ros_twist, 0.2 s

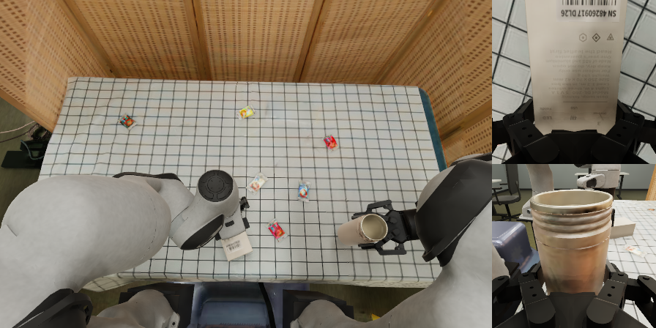R 252 -317 146, -14 94 -31, 99 15 0, 63. L 295 47 31, 0 0 -100, -42 91 0, 85. Camera 149 -17 863, 36 1 -93, 5 -100 1

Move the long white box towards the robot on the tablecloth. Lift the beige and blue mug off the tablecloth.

right_twist: {linear: {x: 0.005, y: -0.002, z: -0.007}, angular: {x: -0.02, y: 0.00, z: 0.00}}
right_gripper: {position: 0.023}
left_twist: {linear: {x: 0.003, y: 0.001, z: 0.053}, angular: {x: 0.00, y: 0.00, z: 0.00}}
left_gripper: {position: 0.085}
